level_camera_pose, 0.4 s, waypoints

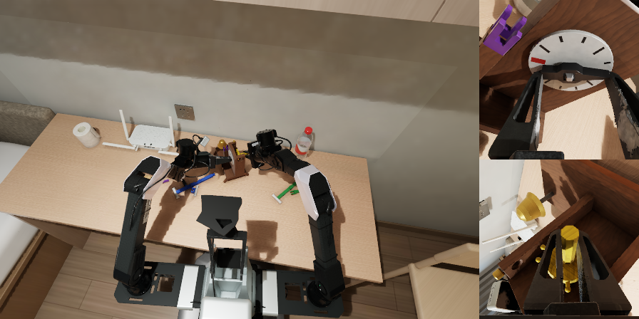R 39 863 607, -53 67 52, 22 70 -67, 11. L -39 863 577, 96 18 22, 28 -71 -65, 50. Camera 989, 1 83 56, 100 -2 0
R510716402447567552522570433011 L490716394596518522528429435050

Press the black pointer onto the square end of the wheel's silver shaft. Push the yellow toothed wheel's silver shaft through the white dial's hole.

R508716401445566551523571433000 L493716395596517523528430435008
